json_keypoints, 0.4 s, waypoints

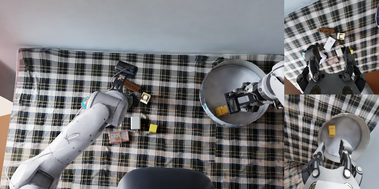R 447 -289 139, -11 33 -94, 95 31 0, 46. L 444 99 137, 39 -16 -91, -28 -96 5, 77. Camera 187 30 1256, 23 2 -97, 8 -100 0
{"right": {"points": [459.5, -328.6, 251.8, 415.2, -299.3, 139.2, 478.1, -279.0, 139.2]}, "left": {"points": [397.2, 118.6, 245.3, 430.3, 52.6, 139.1, 457.7, 145.1, 134.1]}}

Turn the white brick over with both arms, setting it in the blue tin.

{"right": {"points": [461.0, -331.6, 256.3, 416.8, -303.2, 143.4, 480.3, -282.8, 143.4]}, "left": {"points": [427.4, 54.8, 220.3, 433.4, 11.4, 102.3, 460.1, 83.0, 102.0]}}
